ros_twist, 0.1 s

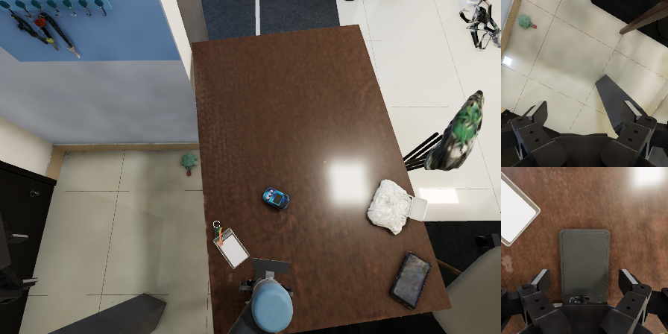R 426 -236 34, 0 0 -100, 24 -97 0, 80. L 328 254 307, -2 -1 -100, -66 -75 2, 85. Camera 508 -160 846, 29 11 -95, 35 -94 0

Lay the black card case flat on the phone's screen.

right_twist: {linear: {x: 0.002, y: 0.000, z: -0.042}, angular: {x: 0.00, y: 0.00, z: 0.00}}
right_gripper: {position: 0.080}
left_twist: {linear: {x: 0.000, y: 0.000, z: 0.000}, angular: {x: 0.00, y: 0.00, z: 0.00}}
left_gripper: {position: 0.085}
